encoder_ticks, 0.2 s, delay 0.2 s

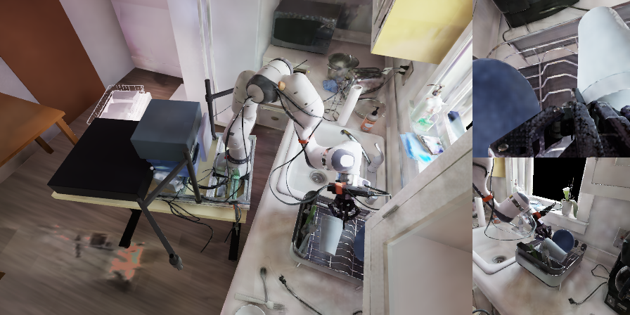R joints -15 8 -13 -129 -74 137 -32, 477 -384 169, 1 -77 -63, -90 27 -35, 7. Camera 93 -809 1097, -8 61 -79, 99 13 0
1876,2136,1903,580,1202,3611,1681,7

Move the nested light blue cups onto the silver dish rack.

1896,2146,1918,530,1132,3619,1680,0
